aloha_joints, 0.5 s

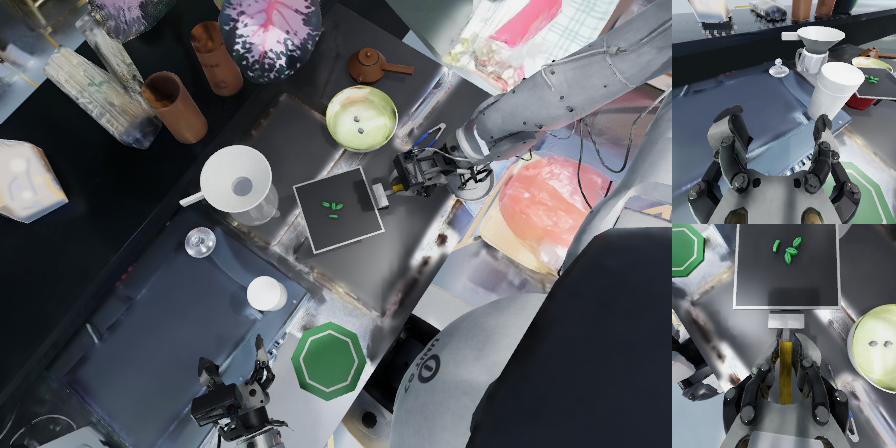R joints -107 34 58 -124 -21 -8 -21, 298 -283 110, 42 59 -69, 81 -58 0, 17. L joints 109 -31 -69 -127 51 10 7, 367 171 169, 83 -52 -19, -53 -85 0, 90. Camera 246 16 885, 14 -20 -97, -81 -58 0
[1.905, -0.538, -1.212, -2.217, 0.887, 0.181, 0.125, 0.75, -1.870, 0.598, 1.020, -2.170, -0.358, -0.133, -0.372, 0.14]

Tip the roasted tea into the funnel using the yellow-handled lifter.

[1.905, -0.538, -1.212, -2.217, 0.887, 0.181, 0.125, 0.75, -1.851, 0.618, 1.045, -2.195, -0.320, -0.139, -0.347, 0.00]
